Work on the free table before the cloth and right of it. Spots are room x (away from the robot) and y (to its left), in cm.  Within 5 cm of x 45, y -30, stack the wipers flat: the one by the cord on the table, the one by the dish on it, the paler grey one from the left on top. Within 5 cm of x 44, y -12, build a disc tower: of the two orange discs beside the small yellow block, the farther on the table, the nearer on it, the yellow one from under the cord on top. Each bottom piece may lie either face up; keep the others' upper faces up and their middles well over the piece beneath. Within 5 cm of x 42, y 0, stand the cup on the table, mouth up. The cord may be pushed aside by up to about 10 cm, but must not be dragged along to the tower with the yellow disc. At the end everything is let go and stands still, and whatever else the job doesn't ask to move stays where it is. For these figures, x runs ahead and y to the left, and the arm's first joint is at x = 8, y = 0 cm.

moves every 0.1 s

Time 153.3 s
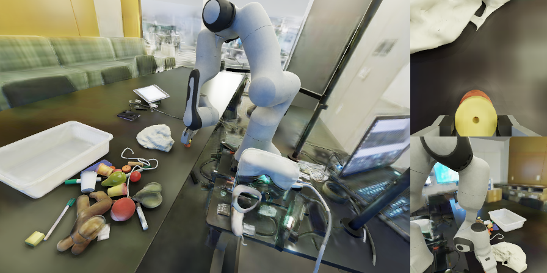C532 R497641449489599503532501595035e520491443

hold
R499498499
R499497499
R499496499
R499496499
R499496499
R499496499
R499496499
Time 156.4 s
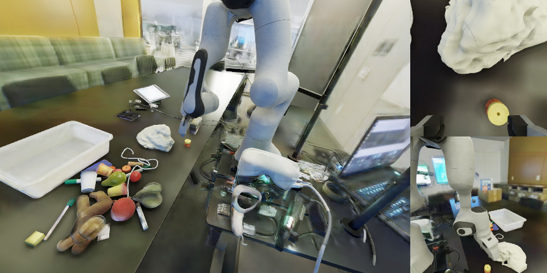C532 R488621441487599500509502600057e530472427

R478466477501474500500
R476468477501474500512
R475469476501473501512
R474473476501471501507
R474477477501470501500
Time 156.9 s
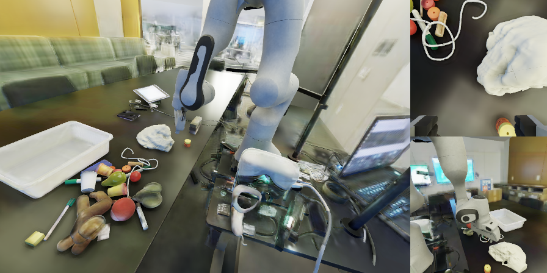C532 R479610430487599496477501597070e536465418

R474485482501470501500
R474492485500470501500
R471498484500470501500
R468502482499470501500
R463506478499471501500
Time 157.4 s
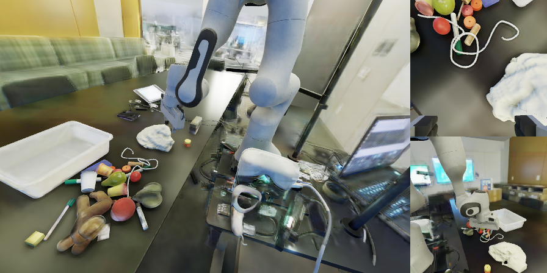C532 R472606421489599494444499583070e538463415

R459510473498471501500
R456515469498473501500
R454518467497474501500
R453521467497474501500
R454522469497474501500
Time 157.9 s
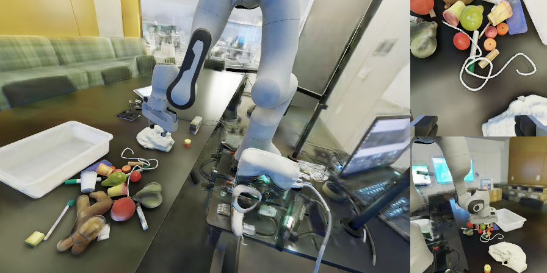C532 R460606409490599491421497561070e531466415

R454523471497473500500
R454523471498472500500
R454523471498471500500
R453522470498471501500
R453523469497471501500
